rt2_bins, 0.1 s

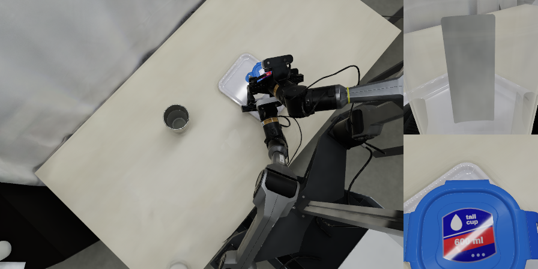R 316 -207 183, 52 -37 -77, -57 -82 1, 99. L 323 -210 66, 82 -55 -16, -56 -83 -1, 66. Camera 240 174 965, 13 -13 -98, -73 -69 -1

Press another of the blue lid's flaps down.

0 128 128 126 128 128 128 0 128 128 128 128 128 128 104
